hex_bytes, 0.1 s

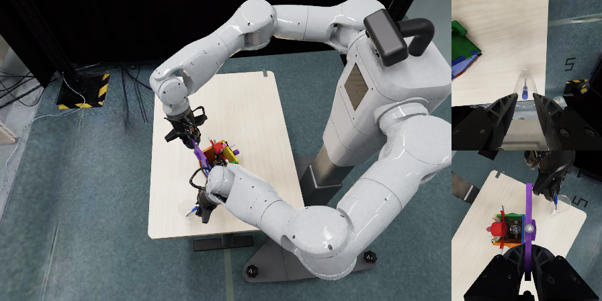R -113 839 514, 21 96 -17, -84 9 -54, 7. L -103 954 330, -42 91 3, -6 0 -100, 28. Camera 1071, 0 86 50, 100 0 0

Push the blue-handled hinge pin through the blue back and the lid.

800800800800800800FFF800800800800800800FFF
